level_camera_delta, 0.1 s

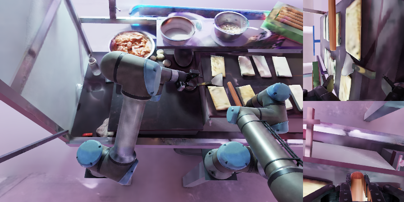R 497 907 434, -2 98 19, -99 0 -14, 24. L 275 908 650, 88 46 14, -45 89 -7, 87. Camera 1289, -1 87 49, 100 1 0

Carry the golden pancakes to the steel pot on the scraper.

R500500500500500500476 L506511503503501486501
